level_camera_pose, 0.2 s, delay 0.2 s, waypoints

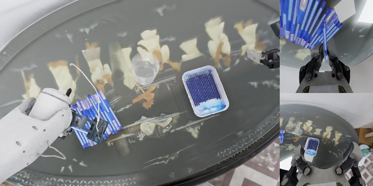R 328 757 366, -39 57 73, 88 -2 48, 126. L -214 992 184, 2 100 3, -35 4 -93, 8. Camera 1029, 0 96 28, 100 0 0
R582689342461557573588498548126 L447748296502600503465504407008

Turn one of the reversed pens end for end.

L444750294500600500413500451000
